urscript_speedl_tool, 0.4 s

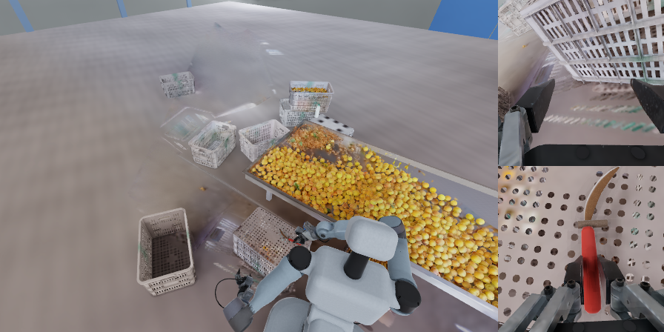R 310 1469 865, -46 85 25, 45 -1 89, 17. L -28 1565 696, 3 38 92, 86 47 -22, 80. Camera 1771, 0 67 74, 100 0 0

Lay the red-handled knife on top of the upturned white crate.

speedl(in_tool([-0.017, -0.005, 0.047, 0.00, 0.00, 0.01]), a=5) # right
rq_move(255) # right
speedl(in_tool([0.000, 0.000, 0.000, 0.00, 0.00, 0.00]), a=5) # left
rq_move(54) # left
